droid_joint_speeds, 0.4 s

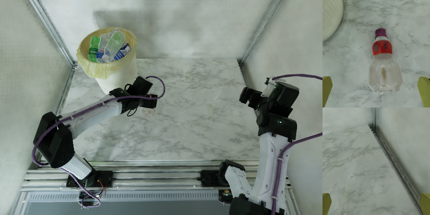R joints -20 51 60 -42 0 0, 267 -412 296, 78 -32 -54, -38 -93 0, 93. L joints -40 94 72 -33 -18 -24, 351 68 156, 61 -13 -78, -19 -98 1, 91. Camera -110 -9 851, 51 -1 -86, -1 -100 1

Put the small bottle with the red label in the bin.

[0.00, 0.00, 0.00, 0.00, 0.00, 0.00, 0.00, -0.04, 0.16, -0.15, 0.07, 0.01, 0.00, 0.00]
